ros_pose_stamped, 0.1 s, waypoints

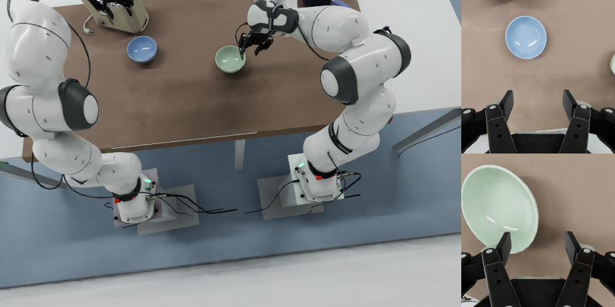R 498 -162 85, -3 35 -94, 6 -93 -35, 65. L 534 304 324, -3 -9 -100, -3 -100 9, 66. Camera -277 -12 1137, 29 -2 -96, -11 -99 -1
right_pose: {position: {x: 0.4979, y: -0.1621, z: 0.0850}, orientation: {x: -0.983, y: -0.035, z: 0.010, w: 0.180}}
right_gripper: {position: 0.0654}
left_pose: {position: {x: 0.5337, y: 0.3040, z: 0.3238}, orientation: {x: 0.999, y: -0.015, z: -0.016, w: 0.046}}
left_gripper: {position: 0.0657}

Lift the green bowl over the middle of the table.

right_pose: {position: {x: 0.5058, y: -0.1521, z: 0.0591}, orientation: {x: -0.984, y: -0.037, z: 0.004, w: 0.174}}
right_gripper: {position: 0.0660}
left_pose: {position: {x: 0.5332, y: 0.3036, z: 0.3242}, orientation: {x: 0.999, y: -0.015, z: -0.016, w: 0.045}}
left_gripper: {position: 0.0656}
